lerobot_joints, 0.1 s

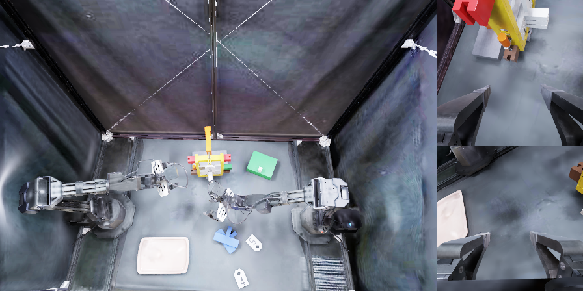R joints -5 8 34 13 -3 11, 33 19 88, 7 76 -64, 89 -34 -30, 60. L joints 19 -24 50 33 27 -19, 155 170 151, 44 -52 -74, -90 -32 -31, 60. Camera -241 -32 1236, 45 1 -89, 2 -100 0
{"right_j1.pos": -4.8, "right_j2.pos": 7.5, "right_j3.pos": 34.1, "right_j4.pos": 12.8, "right_j5.pos": -3.0, "right_j6.pos": 11.4, "right_grip.pos": 100, "left_j1.pos": 18.9, "left_j2.pos": -24.4, "left_j3.pos": 50.2, "left_j4.pos": 32.7, "left_j5.pos": 27.4, "left_j6.pos": -19.2, "left_grip.pos": 100}

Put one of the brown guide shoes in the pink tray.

{"right_j1.pos": -5.5, "right_j2.pos": 6.9, "right_j3.pos": 34.5, "right_j4.pos": 14.0, "right_j5.pos": -1.9, "right_j6.pos": 12.9, "right_grip.pos": 84, "left_j1.pos": 18.4, "left_j2.pos": -23.0, "left_j3.pos": 48.8, "left_j4.pos": 32.3, "left_j5.pos": 28.5, "left_j6.pos": -16.0, "left_grip.pos": 75}
